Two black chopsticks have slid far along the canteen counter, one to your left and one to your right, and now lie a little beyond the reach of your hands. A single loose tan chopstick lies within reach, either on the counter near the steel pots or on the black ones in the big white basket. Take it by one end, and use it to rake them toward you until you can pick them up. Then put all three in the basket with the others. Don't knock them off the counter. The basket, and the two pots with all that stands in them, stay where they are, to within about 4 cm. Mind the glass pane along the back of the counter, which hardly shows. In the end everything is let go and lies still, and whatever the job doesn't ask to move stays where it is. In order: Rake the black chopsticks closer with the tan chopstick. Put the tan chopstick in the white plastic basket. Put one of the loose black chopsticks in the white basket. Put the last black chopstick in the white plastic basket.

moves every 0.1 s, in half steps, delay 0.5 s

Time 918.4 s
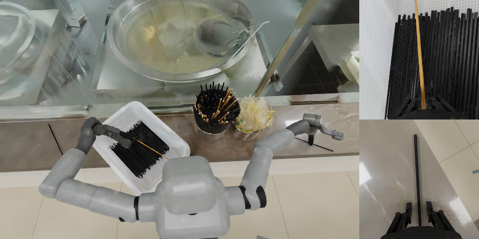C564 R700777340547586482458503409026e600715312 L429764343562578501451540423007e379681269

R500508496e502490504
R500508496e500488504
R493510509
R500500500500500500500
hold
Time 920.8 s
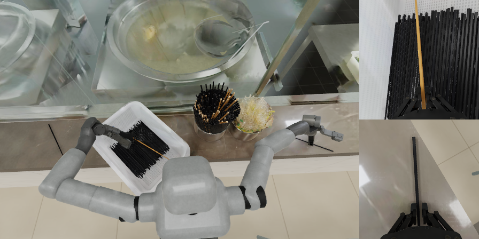C564 R701779339548585480457503410005e600714312 L429764343562578501451540423007e379681269

L500512500
L500524500
L500518498
L500508498
hold
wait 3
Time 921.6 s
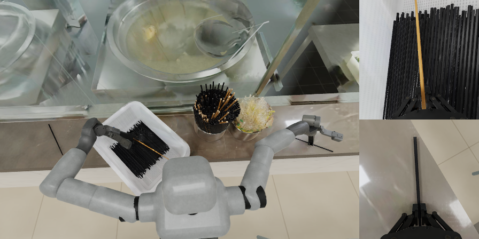C564 R702779339548585480457503410005e600714312 L429767343562578501451540423007e379681270

R504466500504500496496 L500500500502500500516
R510432499509502493496 L500500500502500500516
R562432502528504460496 L488470495500502502512
R606454503542504431496 L476442494499504506500
R607446473532496416496 L479426514507494495500
R601416453520490409496 L487422529514482481500
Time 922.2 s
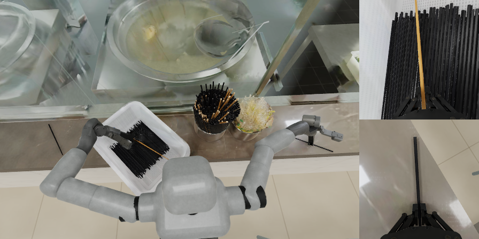C564 R701778339548586481458504409005e598717312 L429768343562578501451540423009e379681269

R565396442500482410496 L473424550519466470500
R535390441486478410496 L464424565521456462500
R495388467467470415496 L448426570521450462500
R469392489451468421496 L440428567521450462500
R443396505443464423496 L432428562521450462500
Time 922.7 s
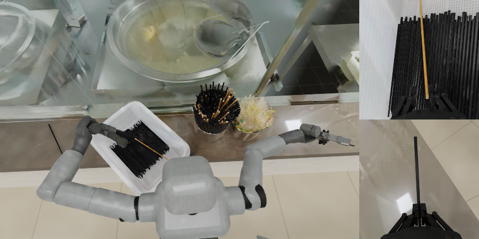C564 R723760339589546505479551417005e589732306 L425755344566575505456544422021e378682264

R429402506438462424496 L427428558517448461500
R415402503436464424496 L417436551511448463500
R410390500437466422496 L412444546509448465500
R391388508442462425496 L404464542505448470500
R374392519448460427496 L402480537498450474500
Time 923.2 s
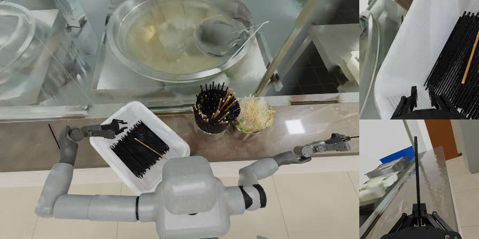C564 R721731333592479532536519408005e587751281 L413736361576544548510565425021e376689252

R353406529458456430496 L395504533492450479500
R338414534464452433496 L387520528487450483500
R328444539469444441496 L380538515485450487500
R322462542472438449496 L379550507483452490500
R314478538481430464496 L382564494479452490500
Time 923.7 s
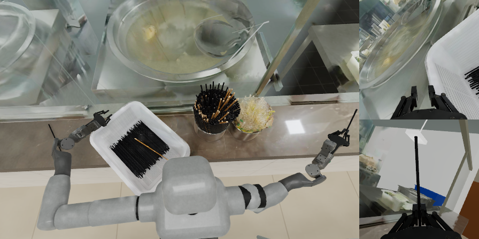C564 R695706336549457576551444435005e593753251 L390725374553520582561558446021e376695243

R306478533488424475496 L389570486477454490500
R308486519495420490496 L392574474479454490500
R307486507498416502496 L390574468479456492500
R318500492494416520496 L391572462476458494500
R325504478489416529496e534468525 L387566460476458498500
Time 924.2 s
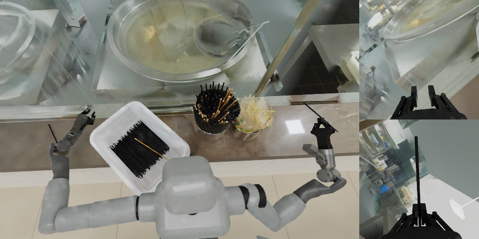C564 R650692344483468593539411477005e605741237 L360734378515529595586543473021e376696241

R336534473480420542496e514492523 L390564452476458494500
R342546472473424552496 L391564444477458490500
R340568468463430555496 L393552438477458484500
R333572463459436555496 L393542434480456480500
R326554450459436557496e454558500 L402526427480452476500
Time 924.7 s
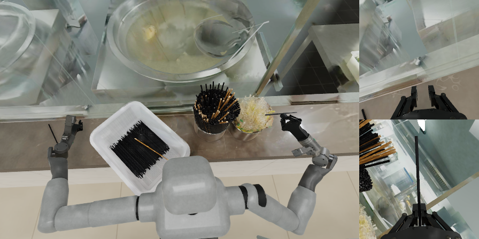C564 R603688343427463558552416513005e616730236 L331752370481547586594534503021e376694244

R324526444463436559496e443568505 L413518420479452470500
R320492450469434553496 L440508434487456467500
R319472460473432550496 L460502448491460469500e504498541
R317440480477438534496 L481518470494476477500
R313418497478440520496 L491532491499488488500
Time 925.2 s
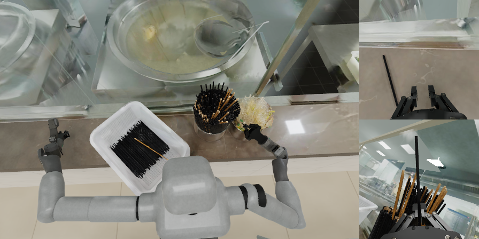C564 R563703334427437528560461569005e613734240 L305764354461567563591519536021e376690253

R320414496480458500496e425548580 L497548492496496498500
R320422490479474484496e427538558 L497552492496502504500
R344440450477462484496 L499534494
R359458411475442488496 L497514492
R383496413468428477496 L496502496
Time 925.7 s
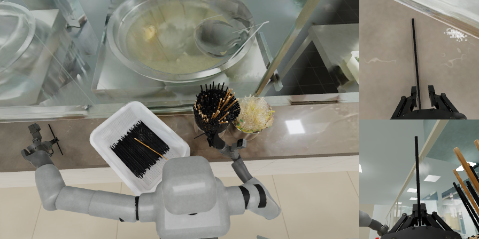C564 R517696329443419514519503598005e598750251 L297768345465580548580500559021e377688262

R404522425463422467496e489496557
R403554465467440447496e484490571 Le501488508
R390572498472456435496 Le503486508
R384592516480472428496 L496496498
R382608520489484425496
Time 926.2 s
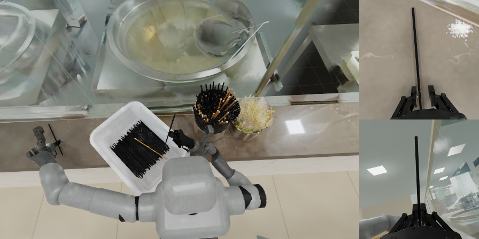C564 R477686317426433504478530593005e584756267 L297774344464580547581502559021e377690266

R398626519503490424496
R414638516515492425496
R439646535538496429496
R458644546558496435496
R487616559550510432496
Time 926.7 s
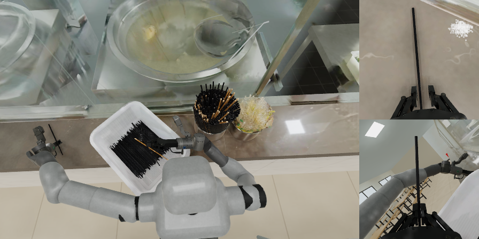C564 R449709316402486486480570569005e576752287 L297774344464580547581502558021e378689267

R503582556536524433496
R524548546534526439496e445464533
R548544546538524435496e465440553
R559556541540518439496e485438553 Le501490506
R557566533537512447496e494444546 Le501490506
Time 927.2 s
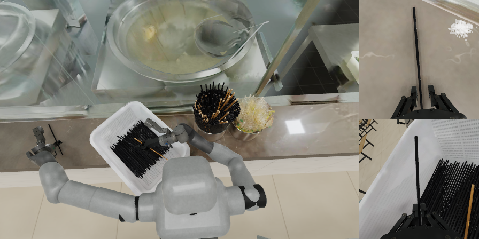C564 R436747327416553495522544587005e562742306 L296774344464581547581502559021e378689267

R531568517521502472496
R507570507507500493496
R504548500
R504520496e511492507 L500502496
R504500504e509484515
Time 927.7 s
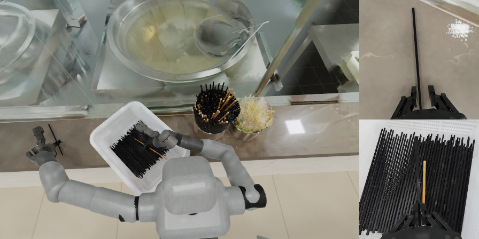C564 R445761336450583525550504587005e553735312 L296774344464580547581502559021e378688268

R505498509
R504500504
hold
hold
hold
